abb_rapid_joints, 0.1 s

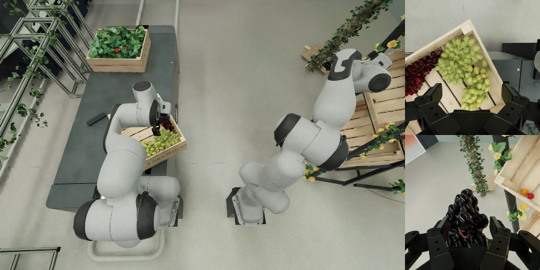R joints -54 3 12 -107 53 162 -81, 545 -748 510, 79 -36 -50, -57 -74 -36, 56. L joints 0 -40 0 -154 -1 113 46, 333 243 307, 0 -1 -100, -100 2 0, 85. Camera -183 26 1204, 46 -1 -89, -2 -100 0
T_ROB_R: MoveAbsJ [-53.7,3.0,11.7,-107.4,53.3,161.6,-81.5], vmax, fine, tool0;
T_ROB_R: g_MoveTo 56.3;
T_ROB_L: MoveAbsJ [-0.4,-39.9,-0.2,-153.6,-1.2,113.5,46.1], vmax, fine, tool0;
T_ROB_L: g_MoveTo 84.9;

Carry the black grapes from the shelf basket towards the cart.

T_ROB_R: MoveAbsJ [-53.8,-0.5,12.5,-111.2,58.6,158.1,-90.0], vmax, fine, tool0;
T_ROB_R: g_MoveTo 16.5;
